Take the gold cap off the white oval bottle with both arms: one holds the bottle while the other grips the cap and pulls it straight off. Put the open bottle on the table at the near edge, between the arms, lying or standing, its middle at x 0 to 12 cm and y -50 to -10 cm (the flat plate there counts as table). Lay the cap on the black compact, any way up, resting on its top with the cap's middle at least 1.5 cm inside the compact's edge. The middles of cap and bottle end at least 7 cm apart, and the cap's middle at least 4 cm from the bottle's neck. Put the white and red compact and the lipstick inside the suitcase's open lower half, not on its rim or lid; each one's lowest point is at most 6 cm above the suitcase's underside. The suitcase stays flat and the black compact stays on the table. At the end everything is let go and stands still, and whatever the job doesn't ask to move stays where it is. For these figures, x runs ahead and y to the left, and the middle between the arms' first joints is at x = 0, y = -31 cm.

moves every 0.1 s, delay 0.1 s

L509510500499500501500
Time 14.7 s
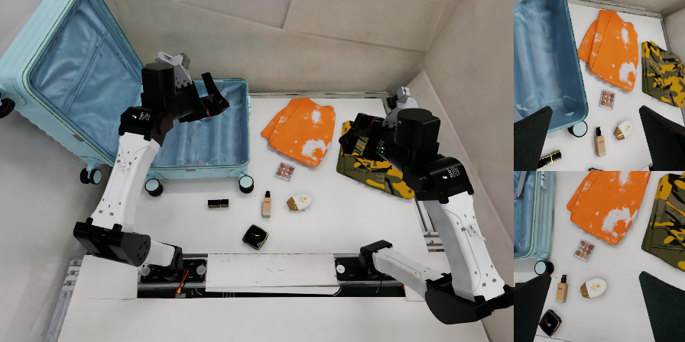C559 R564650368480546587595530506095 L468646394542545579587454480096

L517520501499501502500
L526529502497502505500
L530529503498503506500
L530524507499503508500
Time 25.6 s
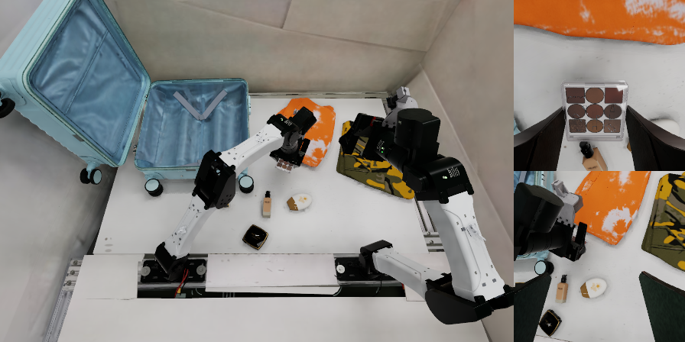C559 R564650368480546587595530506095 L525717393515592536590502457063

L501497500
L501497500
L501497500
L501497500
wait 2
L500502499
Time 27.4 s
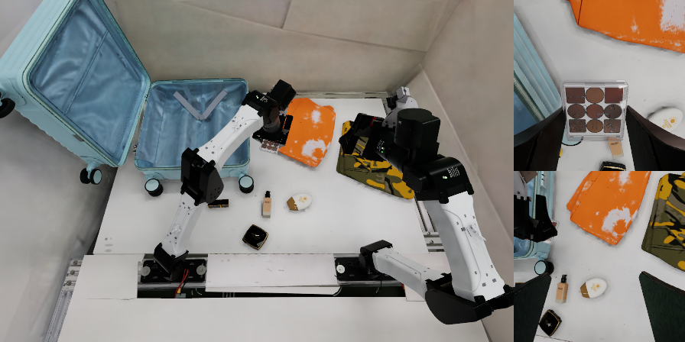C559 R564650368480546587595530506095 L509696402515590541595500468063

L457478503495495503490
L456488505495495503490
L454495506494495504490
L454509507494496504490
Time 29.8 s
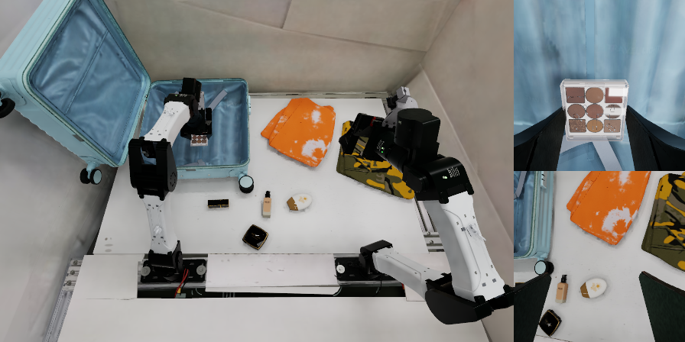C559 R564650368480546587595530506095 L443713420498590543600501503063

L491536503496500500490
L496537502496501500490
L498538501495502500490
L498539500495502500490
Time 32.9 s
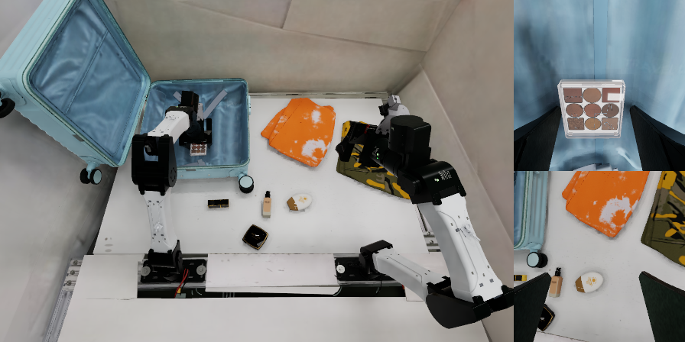C559 R563658366477550583596527510095 L440728421500592539600499502075

R482512500505475493500 L506451483501506501500
R484509501505477494500 L508448478502509501500
R483512500505475493500 L512442472504515500500
R482516499504473493500 L514441469505521499500
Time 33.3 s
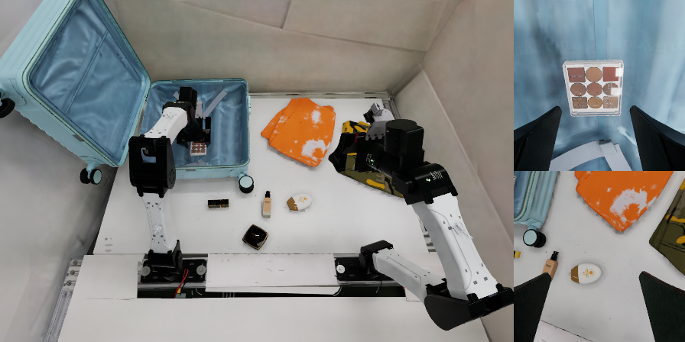C559 R559664366463552577593521530095 L440721418500593537600500498075

R481520499504471492500 L518447464504526498496
R481523499503470491500 L520456457501529499500
R480523498503468491500 L522464454499530499494
R480522497504468491500 L523468452498531499500
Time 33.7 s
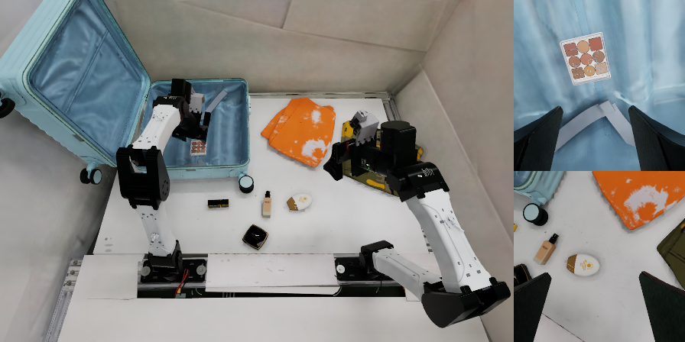C559 R555671365450555567585515551095 L442705411510590542598500478072

R480523497504468492500 L523470451499531499500
R481524496503468492500 L523470450499530499500
R481525495503468492500 L523472449500530498500
R481526494502468492500 L524474449500530498500
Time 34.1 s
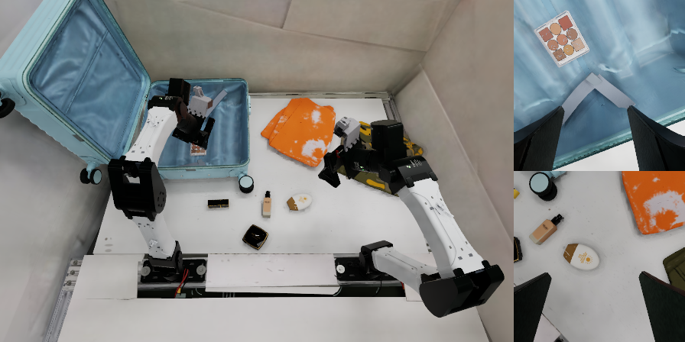C559 R550678365439560552569507572095 L447697401521590538588500453070

R482527491501468492500 L523479447499530498494
R481528489500468492500 L524483445499530498494
R480528487500467492500 L524489444499530498493
R481527486500467492500 L524494443499530498500
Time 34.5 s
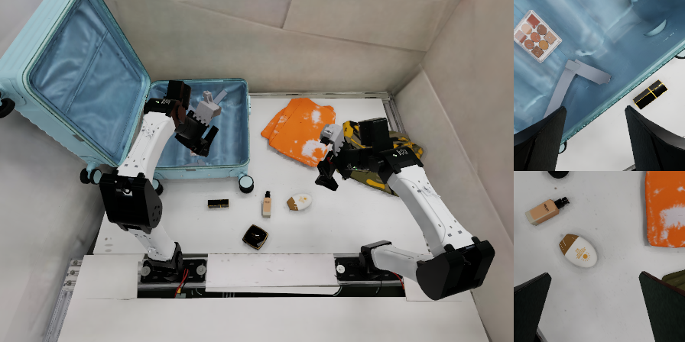C559 R547686366434565536549501587095 L452691389531589533573500432064

R481525486500467493500 L523501444499530498495
R482523487500467493500 L522507446499530498500
R482521488500467494500 L520517450499530497500
R482517489501467494500 L519524454499530497500
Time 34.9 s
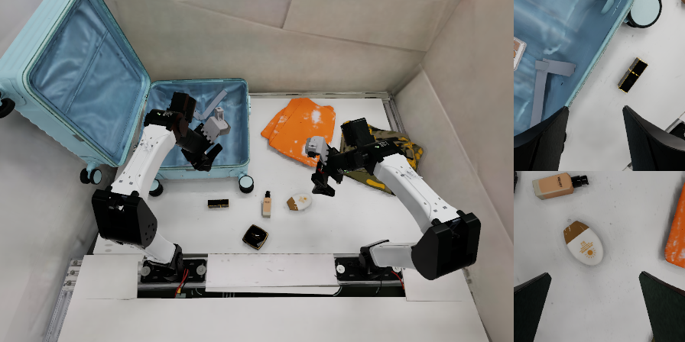C559 R543697364434573516523500597095 L457692376539589523552499415060

R482517489501468495500 L517530461500529497500
R482517488500468495500 L516532469502529496500
R483519488500468494500 L516534476503528495495
R485519489499469494500 L515534481504527495495
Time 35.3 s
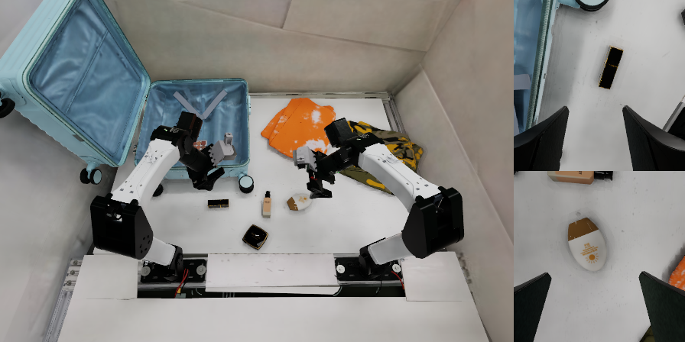C559 R538704363438578498496499600095 L460702365543590509529496404059

R489512489499476496500 L514522487504521495500
R493514490500482496500 L513519490504515495500
R495515491500486497500 L511517493503511495500
R494518491499487497500 L510521491502508496500
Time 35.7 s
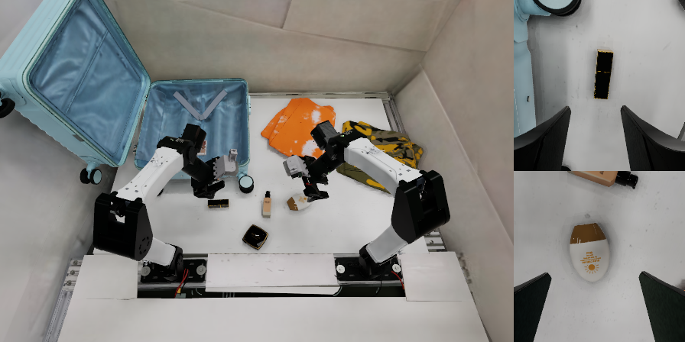C559 R535710362443581486475499597095 L461711362546589503512498401055

R495519492498490497500 L509517490501507497500
R497518492498493498500 L509514492501505497500
R498516492498495499500 L509511494500504497500
R499515491498496499500 L508511493499503497500
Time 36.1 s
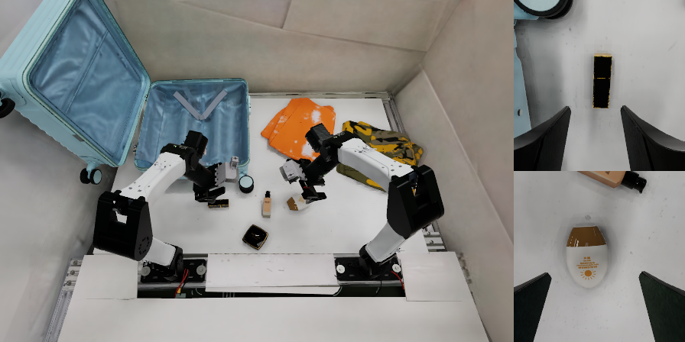C559 R534714362446582483468499595095 L462716361546589503507500400055

R499515491497496499500 L507511492499503497500
R499515491497497499500 L507512491498503497500
R499514490496497499500 L507513490497503497500
R499514490496497499500 L507512491497502497500
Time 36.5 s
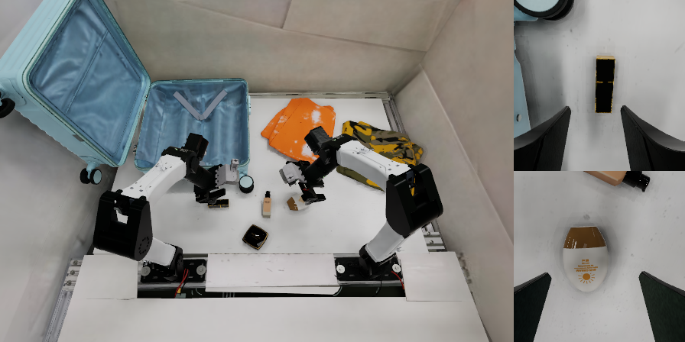C559 R534718362446582483467498594095 L462719362547588504507501400055

R499511490496497499500 L507510491497502498500
R499508490497497499500 L506507490497502498500
R499506489497497499500 L506504490497502498500
R500505489496497499500 L506504489496502498500
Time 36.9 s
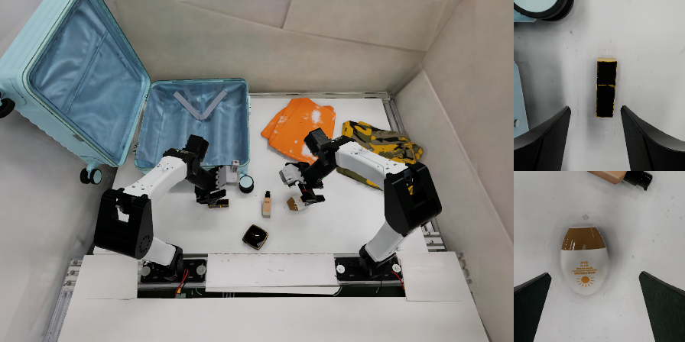C559 R534720362446582483467498594095 L462721362547588505506502400055

R500504489496497499500 L506504489496502498500
R500504489496498499500 L505504489496502498500
R500504489496498499500 L505503489496502498500
R500504489496498499500 L505503489496502498500
R500504488496498499500 L506503489496502498500
R500504488496498499500 L506503489496502498500
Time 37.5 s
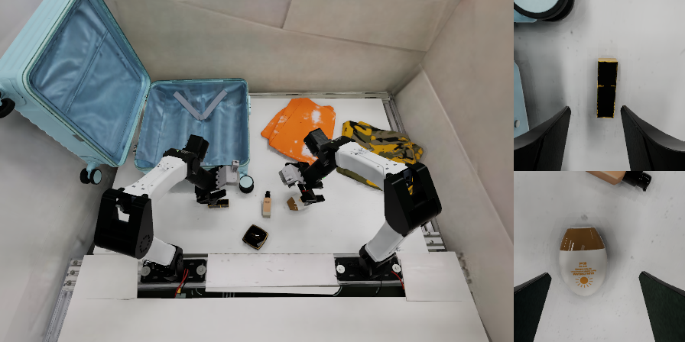C559 R533720362446582483466497594095 L462721362547588505506502400055

R501504488495498499500 L505503489496502498500
R500503488496498499500 L505503489496502498500
R500503488496498499500 L506503489497502498500
R500512486496498499500 L508512489496502498500
R499521484495498499500 L510520490496502498500
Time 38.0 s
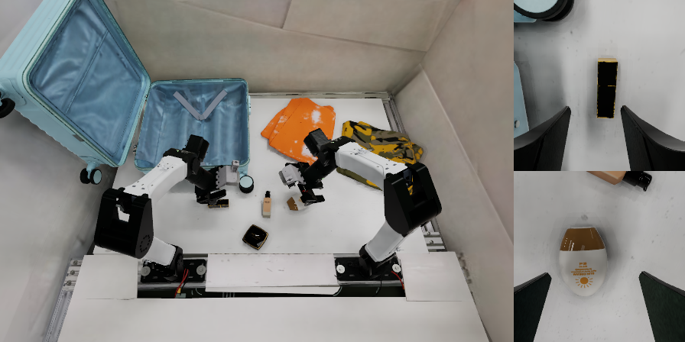C559 R534720362446582483466497594095 L462721362547588505506502400055

R499528484495498499500 L510528489496502498500
R498529487496498499500 L509530490496501498500
R497526491497498500500 L508525492498501498500
R497522492497498500500 L508520494498500497500
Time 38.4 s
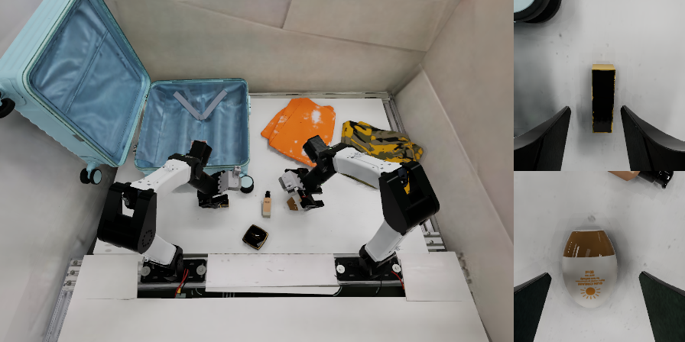C559 R534727360447583482466499594095 L463729361547588502505500400055

R497514493497499500460 L508512494499500497460
R498509492497499500460 L507507493498500498460
R498505491497499499463 L506504491497500498465
R499504490496499499487 L506502490497500498488
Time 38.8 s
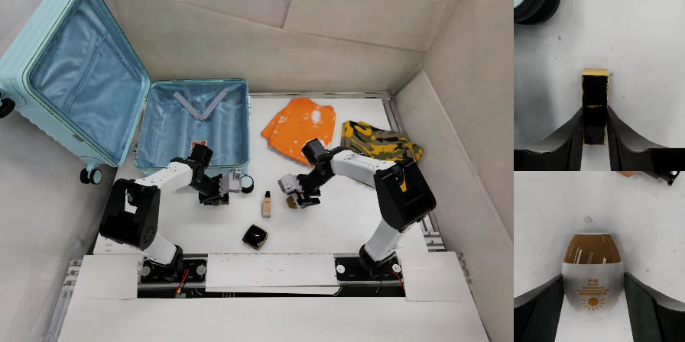C559 R533731361446583482466498594060 L463732362547588504504502400022

R499504490496499499488 L505503489496500498488
R499504490496499499488 L505503489496500498488
R499495490496499499490 L505493488496500498490
R499486489496499499490 L505483488495500498490
R499471490496499499490 L505466488495500498490
